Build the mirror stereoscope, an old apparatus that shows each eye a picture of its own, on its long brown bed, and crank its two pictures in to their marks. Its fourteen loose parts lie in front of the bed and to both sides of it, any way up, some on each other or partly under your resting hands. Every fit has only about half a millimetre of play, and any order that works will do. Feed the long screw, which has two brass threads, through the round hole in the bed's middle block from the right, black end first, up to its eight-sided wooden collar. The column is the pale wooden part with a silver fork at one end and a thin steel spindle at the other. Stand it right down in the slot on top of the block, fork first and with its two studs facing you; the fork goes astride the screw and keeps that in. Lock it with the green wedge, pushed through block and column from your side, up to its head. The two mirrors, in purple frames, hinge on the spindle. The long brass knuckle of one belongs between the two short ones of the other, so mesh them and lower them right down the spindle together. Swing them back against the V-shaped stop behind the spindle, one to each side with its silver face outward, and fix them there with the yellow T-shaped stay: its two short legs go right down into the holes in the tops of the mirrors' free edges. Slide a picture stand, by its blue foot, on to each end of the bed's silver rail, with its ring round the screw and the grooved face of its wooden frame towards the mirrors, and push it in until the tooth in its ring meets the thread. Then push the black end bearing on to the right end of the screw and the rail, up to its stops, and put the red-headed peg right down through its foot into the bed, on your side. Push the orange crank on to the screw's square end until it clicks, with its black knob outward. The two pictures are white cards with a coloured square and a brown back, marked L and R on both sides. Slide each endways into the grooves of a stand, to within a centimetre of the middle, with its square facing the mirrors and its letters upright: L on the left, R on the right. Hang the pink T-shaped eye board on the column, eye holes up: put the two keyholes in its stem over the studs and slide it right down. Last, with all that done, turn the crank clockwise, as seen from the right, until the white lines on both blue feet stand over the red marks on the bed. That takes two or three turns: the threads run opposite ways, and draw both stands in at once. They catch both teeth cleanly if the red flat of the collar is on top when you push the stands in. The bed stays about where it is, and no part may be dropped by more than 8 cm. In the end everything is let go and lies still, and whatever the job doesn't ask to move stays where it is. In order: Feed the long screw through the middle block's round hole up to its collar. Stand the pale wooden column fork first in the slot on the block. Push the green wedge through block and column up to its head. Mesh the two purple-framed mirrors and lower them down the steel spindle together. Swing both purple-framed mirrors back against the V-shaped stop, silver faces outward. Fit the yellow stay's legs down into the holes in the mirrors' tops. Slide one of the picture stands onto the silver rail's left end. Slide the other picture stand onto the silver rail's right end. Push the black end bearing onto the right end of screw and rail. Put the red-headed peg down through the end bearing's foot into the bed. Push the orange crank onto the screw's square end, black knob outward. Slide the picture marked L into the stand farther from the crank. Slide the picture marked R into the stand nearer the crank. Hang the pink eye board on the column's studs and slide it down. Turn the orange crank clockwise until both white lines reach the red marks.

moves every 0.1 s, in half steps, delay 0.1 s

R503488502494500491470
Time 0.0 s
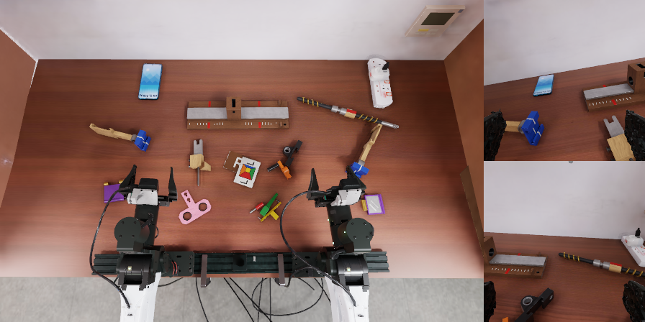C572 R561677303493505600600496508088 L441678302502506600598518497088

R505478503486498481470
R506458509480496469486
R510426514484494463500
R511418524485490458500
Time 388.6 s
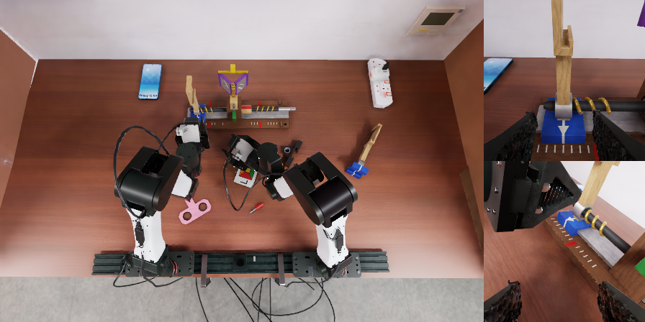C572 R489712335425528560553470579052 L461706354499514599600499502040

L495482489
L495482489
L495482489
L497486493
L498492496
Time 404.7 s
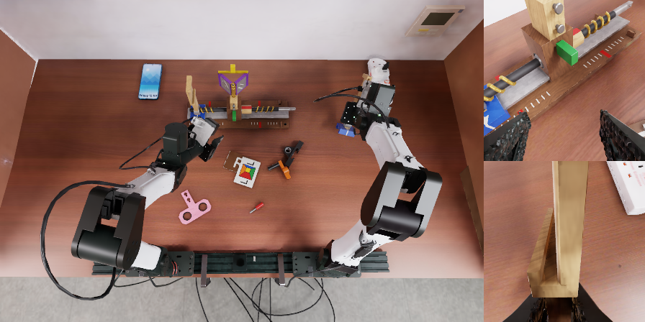C572 R592702361512577562597503477014 L481704340553550568577506436051

R464460514529490493490 L564548461496496492500
R461466515529490493490 L561546456495496489500
R458470520532490492490 L559542451495496489500
R457476517529490493490 L556542448493498488500
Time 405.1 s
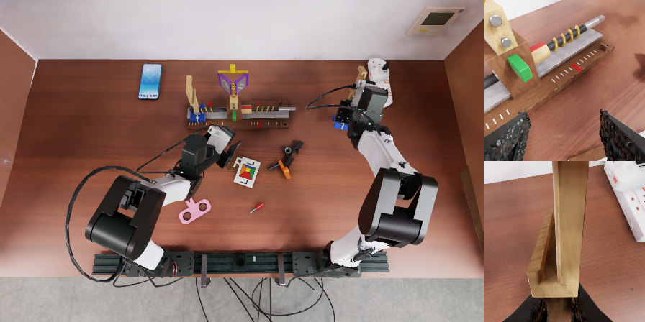C572 R587698365512565575598503482014 L495706336559542569575503434051

R447490525532490492490 L552538448493498488500
R439500534537488491490 L546536446493496488500
R430524533536488493490 L522534460492494494500
R428564524526490493490 L499530476490492501500
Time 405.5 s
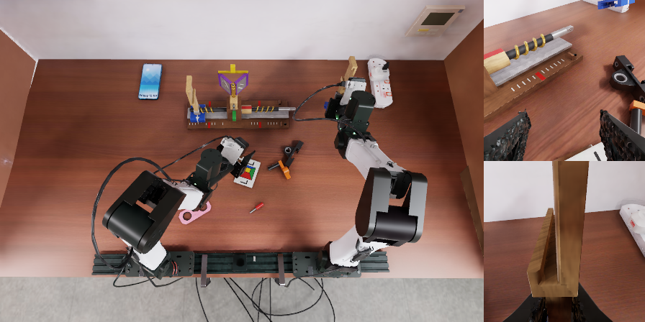C572 R577691371508542590600502491014 L507707329565536567572498431051

R446580509512494496490 L485526490493492503500
R446574498512494496490 L487522491495494504500
R445552492521494497490 L488522489495496504500
R448544492518496498490 L489522488494496506500
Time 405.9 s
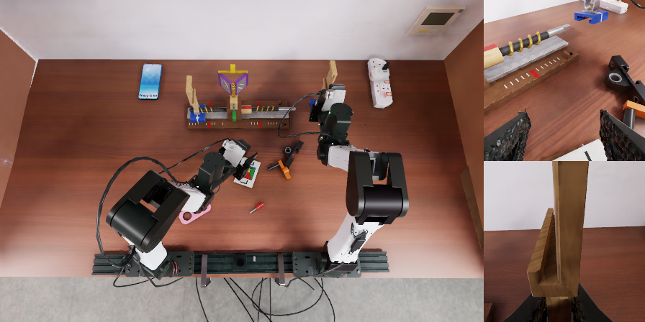C572 R566698374502527596600500498014 L507708328564536568574496432051

R452552482510496499490 L491518489495496504500
R462540482508498498490 L494512494
R471532483507500500490 L498508496
R474528485504502501490 L499504497
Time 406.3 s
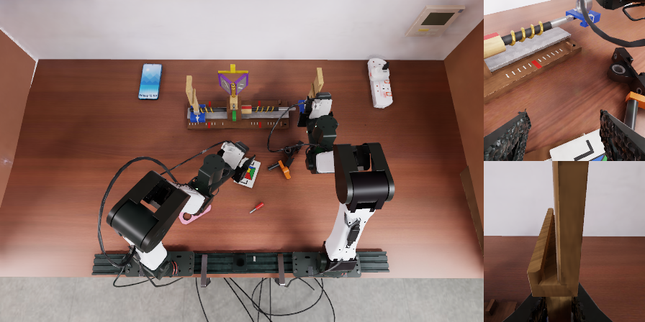C572 R557701372497516599600500503014 L506711327562538568575495434051

R482528488503502499490
R485524490
R488522492
R487520491
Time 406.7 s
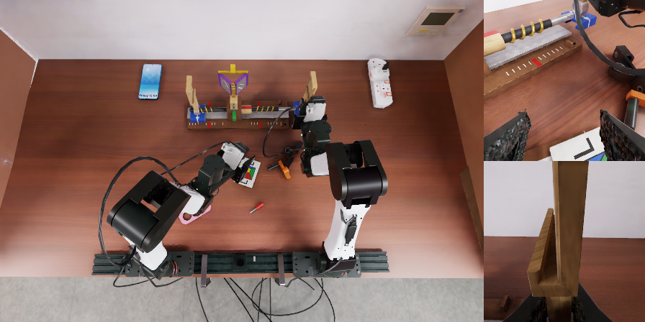C572 R554703371496513599600499504014 L506711326562539568575495434051

R486518493500504500490
R486518493
R492520494
R499518494
